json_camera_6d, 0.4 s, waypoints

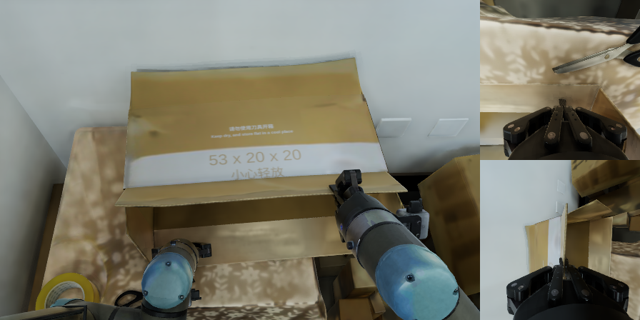R 176 56 732, -6 -27 96, 5 96 27, 5. L -126 197 922, -5 3 100, -100 8 -5, 0. Camera 905, 0 -53 -85
{"right": {"position": [0.176, 0.056, 0.732], "rotation": [0.997, -0.063, 0.047, 0.048, 0.960, 0.274], "gripper": 0.005}, "left": {"position": [-0.126, 0.197, 0.922], "rotation": [0.085, 0.996, -0.027, -0.995, 0.083, -0.054], "gripper": 0.000}}

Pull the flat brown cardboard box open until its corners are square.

{"right": {"position": [0.192, 0.054, 0.732], "rotation": [0.997, -0.063, 0.044, 0.049, 0.960, 0.277], "gripper": 0.000}, "left": {"position": [-0.126, 0.200, 0.923], "rotation": [0.085, 0.996, -0.035, -0.995, 0.083, -0.054], "gripper": 0.000}}
